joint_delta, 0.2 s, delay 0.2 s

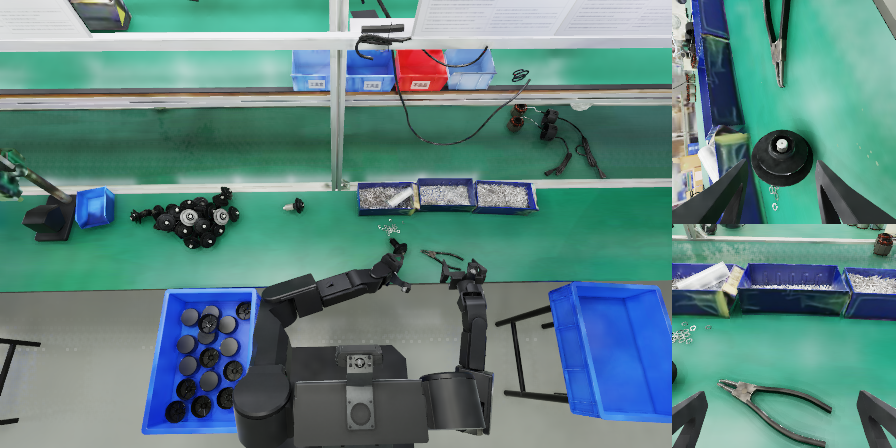R joints 9 24 -18 -103 -27 11 31, 418 -391 125, 94 0 -35, 1 -100 2, 99. L joints 45 -2 -80 77 -21 -20 -28, 440 -193 71, 54 -66 -52, -48 27 -83, 45. Camera 65 58 1302, 39 -2 -92, -2 -100 1

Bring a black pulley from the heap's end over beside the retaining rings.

L505474517581520479464501
